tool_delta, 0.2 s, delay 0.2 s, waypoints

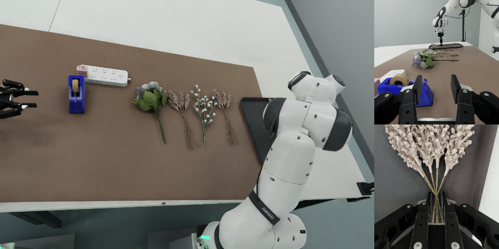R 773 837 619, -5 100 -2, 98 5 19, 20. L -337 725 465, 98 0 19, 19 8 -98, 46. Camera 851, 23 82 52, 96 -27 0

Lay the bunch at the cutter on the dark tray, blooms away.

R501500497501501501480 L500500500500500501499
